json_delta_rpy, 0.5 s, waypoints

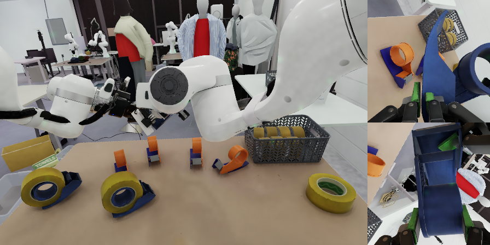R 564 18 313, 89 9 -45, 29 65 71, 51. L 613 100 244, 28 -83 -47, -43 -55 71, 4. Camera -93 -56 569, 89 5 -45, 2 -100 -7

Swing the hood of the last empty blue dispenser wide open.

{"right": {"position": {"x": -10.2, "y": 4.2, "z": -0.4}, "rotation": {"roll": -1.7, "pitch": -4.6, "yaw": -5.0}, "grip": 0.13}, "left": {"position": {"x": 0.4, "y": 1.8, "z": 0.0}, "rotation": {"roll": 1.0, "pitch": 2.5, "yaw": 2.8}, "grip": 0.00}}
